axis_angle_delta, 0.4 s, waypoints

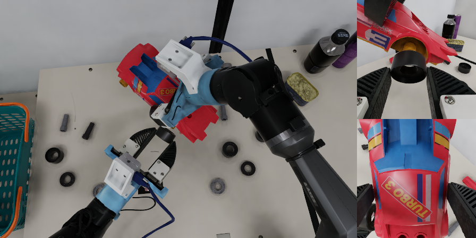R 408 -52 228, 39 44 -81, 73 -68 -1, 95. L 321 -17 160, 72 -68 -14, -68 -73 1, 44. Camera 169 -44 723, 33 -3 -94, -11 -99 -1

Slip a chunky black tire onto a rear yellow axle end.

right position: 0.0 0.0 0.0; rotation: 0.15 0.68 -0.72 0.1; gripper: 5.4
left position: 0.5 -0.4 0.0; rotation: -0.67 -0.74 -0.02 0.8; gripper: 3.0
